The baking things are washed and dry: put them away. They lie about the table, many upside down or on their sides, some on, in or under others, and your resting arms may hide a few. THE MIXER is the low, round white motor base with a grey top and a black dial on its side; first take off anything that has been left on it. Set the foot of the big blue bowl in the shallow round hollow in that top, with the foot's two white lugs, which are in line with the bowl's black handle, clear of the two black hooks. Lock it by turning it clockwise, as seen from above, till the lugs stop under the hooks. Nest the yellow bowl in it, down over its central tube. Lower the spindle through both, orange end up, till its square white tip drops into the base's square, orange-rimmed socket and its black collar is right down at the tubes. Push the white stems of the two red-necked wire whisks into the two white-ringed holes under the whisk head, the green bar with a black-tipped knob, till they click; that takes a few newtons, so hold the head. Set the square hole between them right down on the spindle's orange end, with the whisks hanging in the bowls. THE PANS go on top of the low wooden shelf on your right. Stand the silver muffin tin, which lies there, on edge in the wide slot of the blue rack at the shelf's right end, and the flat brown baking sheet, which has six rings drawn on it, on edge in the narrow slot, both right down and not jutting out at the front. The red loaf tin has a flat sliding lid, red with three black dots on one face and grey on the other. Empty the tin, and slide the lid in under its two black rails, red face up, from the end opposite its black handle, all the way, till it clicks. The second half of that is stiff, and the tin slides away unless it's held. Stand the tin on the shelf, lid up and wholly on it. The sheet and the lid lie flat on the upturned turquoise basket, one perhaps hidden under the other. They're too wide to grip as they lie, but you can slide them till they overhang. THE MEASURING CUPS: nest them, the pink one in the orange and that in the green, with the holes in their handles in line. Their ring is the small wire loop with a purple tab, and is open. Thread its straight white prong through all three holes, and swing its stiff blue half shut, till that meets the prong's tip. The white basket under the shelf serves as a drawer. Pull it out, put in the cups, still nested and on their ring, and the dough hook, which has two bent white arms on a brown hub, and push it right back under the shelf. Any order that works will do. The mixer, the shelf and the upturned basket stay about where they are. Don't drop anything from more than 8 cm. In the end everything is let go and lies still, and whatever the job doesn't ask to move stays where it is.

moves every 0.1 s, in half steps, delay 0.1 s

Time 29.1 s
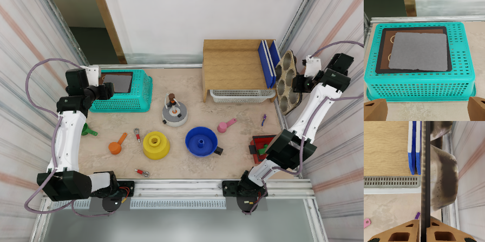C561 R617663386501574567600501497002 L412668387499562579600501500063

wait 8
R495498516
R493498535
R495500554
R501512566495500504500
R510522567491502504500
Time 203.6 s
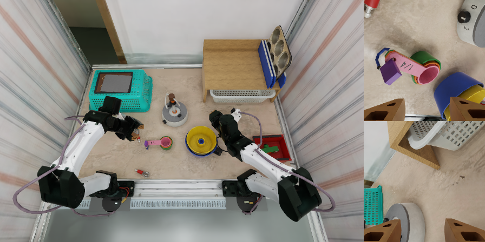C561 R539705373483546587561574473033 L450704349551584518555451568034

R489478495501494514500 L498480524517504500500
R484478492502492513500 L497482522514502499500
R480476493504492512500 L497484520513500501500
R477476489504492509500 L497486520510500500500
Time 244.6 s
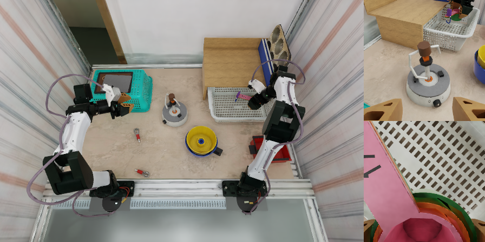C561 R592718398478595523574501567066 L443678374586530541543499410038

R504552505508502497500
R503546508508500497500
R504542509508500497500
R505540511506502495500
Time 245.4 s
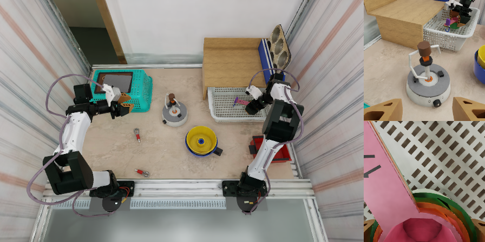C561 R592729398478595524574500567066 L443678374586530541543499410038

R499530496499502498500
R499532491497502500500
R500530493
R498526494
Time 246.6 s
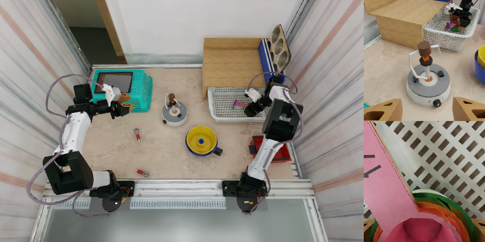C561 R592733397478595523574501567067 L443678374586530541543499410038

R502508499
R500504497499500498514
R500500497499500498507
R500498497499500498511
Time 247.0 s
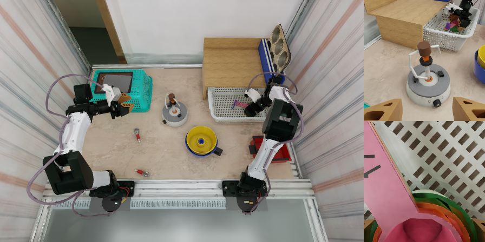C561 R592733397478595524574501567077 L443678374586530541543499410038

R502496499499500498505
R502496499499500498505
R500496497
R502496499
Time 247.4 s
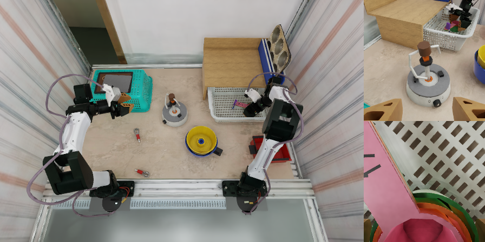C561 R592733397478595524574501567081 L443678374586530541543499410038

R502496499
hold
R502496499
hold
R503496500
R501496502
R501496502
R501496502
R501496502
R501496502
R501496502
R501496502
R500496503
R501496502
R501496502
R501496502
R500496503
hold
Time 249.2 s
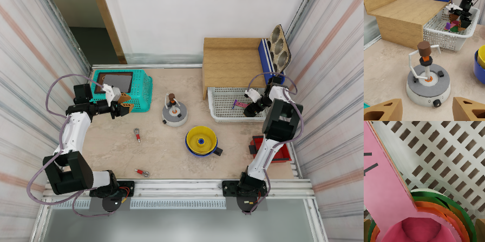C561 R592733397479595524574500567081 L443678374586530541543499410038

hold
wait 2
R494486485492500503500
R489470471486500505500
R486452461480500507500
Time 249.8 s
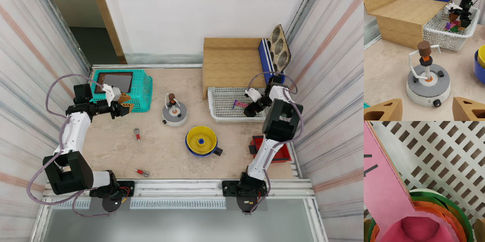C561 R592732397479595523574500567081 L443678374586530541543499410038

R483440453479500508500
R485414459485502506500
R486394468489502505500
R488370501505508504500
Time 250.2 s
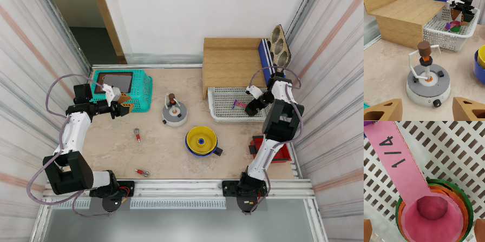C561 R591722394476596517574507566081 L443678374586530541543499410038

R491362529520512503500
R464390512518506504500
R435418488510498507500
R420446472504494509500
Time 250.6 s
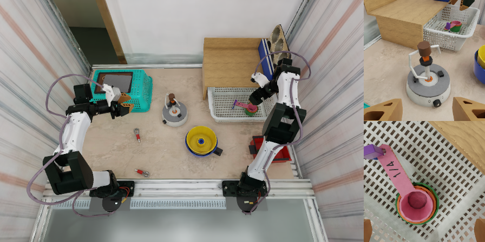C561 R592705399480594528577498564081 L443678374586530541543499410038

R406466473505494514500
R403484472505498516500
R398492476509500518500
R427494492509502516500
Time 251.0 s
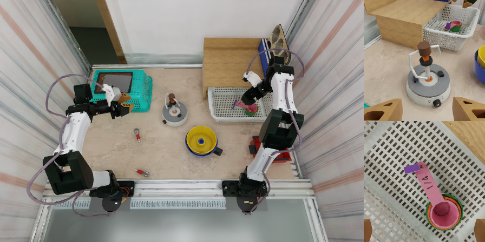C561 R579699395476593527574499567081 L443678374586530541543499410038

R428488500513504515493
R425486506518504514493
R406488500519504516500
R424484504518502514500
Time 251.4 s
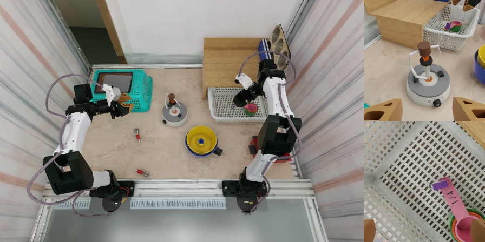C561 R565699391471591530574501567075 L443678374586530541543499410038

R429480508519504516500
R427484509519504516500
R410488502517504517500
R426486504516502515500
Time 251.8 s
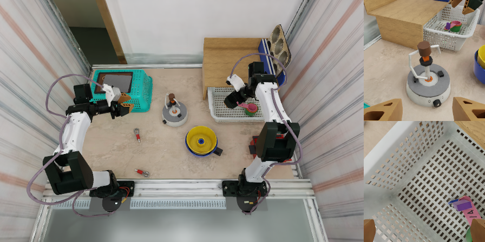C561 R556698391468588534574501567075 L443678374586530541543499410038

R429482508518504514492
R426482507519506516492
R411484503520504517500
R432484505517504513500
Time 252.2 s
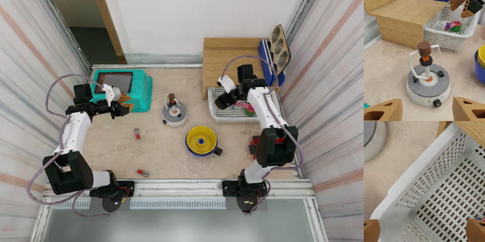C561 R542697389462584538573502568068 L443678374586530541543499410038

R438482510519506513500
R434482511521508512500
R418482506522506513500
R436480507520504510500
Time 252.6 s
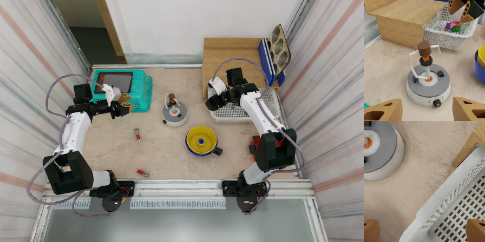C561 R533697388459581541574503568068 L443678374586530541543499410038

R439478512521508512493
R434478511522510513493
R418480506523508515500
R436478507519506513500
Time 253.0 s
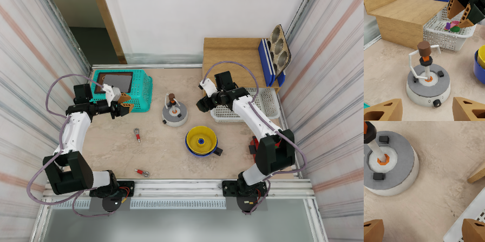C561 R521696386456578545573502568061 L443678374586530541543499410038

R438474513521508515500
R433472514523510515500
R424476511523508515500
R423480507522506516494
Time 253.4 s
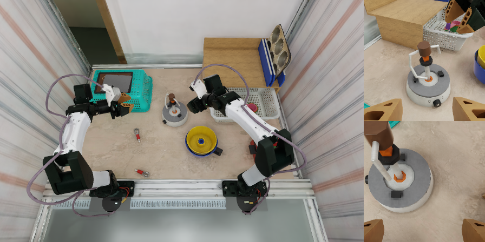C561 R510694385453574549573501568061 L443678374586530541543499410038

R441482514519508516494
R450488517517510513500
R457492516514508512500
R470498517511506509500
